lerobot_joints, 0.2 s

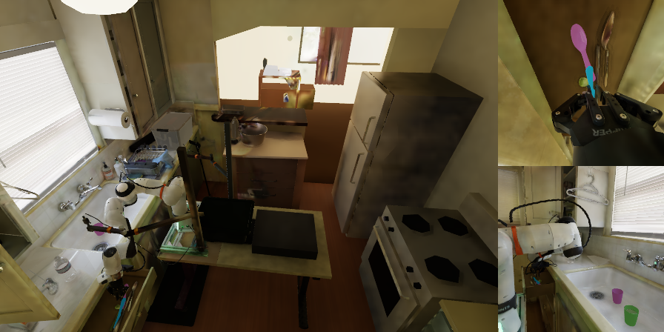R joints 3 81 68 -113 -98 128 27, 194 596 -102, -1 27 -96, -100 -3 1, 17. Camera -690 1269 1427, 10 -81 -57, -99 -13 0
{"j1.pos": 3.4, "j2.pos": 80.6, "j3.pos": 67.9, "j4.pos": -112.9, "j5.pos": -97.8, "j6.pos": 127.5, "j7.pos": 27.0, "grip.pos": 20}

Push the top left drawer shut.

{"j1.pos": -13.4, "j2.pos": 79.4, "j3.pos": 67.7, "j4.pos": -130.3, "j5.pos": -112.6, "j6.pos": 139.4, "j7.pos": 43.9, "grip.pos": 1}
